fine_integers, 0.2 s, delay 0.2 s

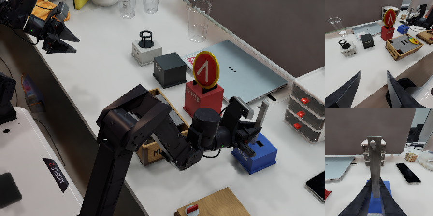R 522 -254 125, 99 -9 -14, -9 -100 1, 18. L 247 268 200, 73 -43 -53, -51 -86 1, 59. Camera -118 -784 890, 41 63 -66, 84 -55 0
52159,-25389,12543,23255,-967,20170,1750,24710,26846,19996,24514,-6660,13588,5911

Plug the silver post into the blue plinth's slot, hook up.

54214,-25733,12559,21699,-987,21650,0,24688,26874,20001,24518,-6655,13585,5970
